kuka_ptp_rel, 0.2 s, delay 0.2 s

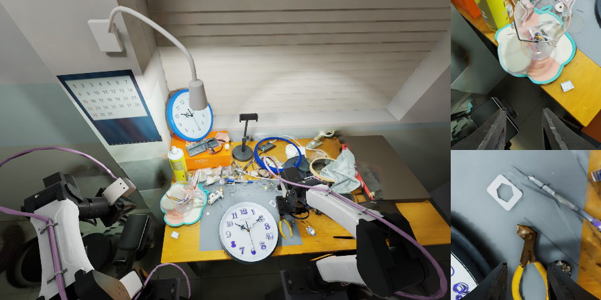R joints 12 81 43 -44 0 13, 242 -234 60, 16 2 -99, -2 -100 -3, 29. L joints 36 70 67 -80 37 80, 225 324 227, 43 -43 -79, -72 -69 -2, 27. Camera -66 27 822, 65 -4 -76, -6 -100 0

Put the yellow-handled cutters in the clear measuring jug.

R: PTP_REL {A1 0.02, A2 2.62, A3 0.85, A4 -0.20, A5 0.04, A6 0.13}
R: GRIP(29.5)
L: PTP_REL {A1 0.16, A2 0.13, A3 0.06, A4 0.01, A5 -0.04, A6 0.33}
L: GRIP(28.3)
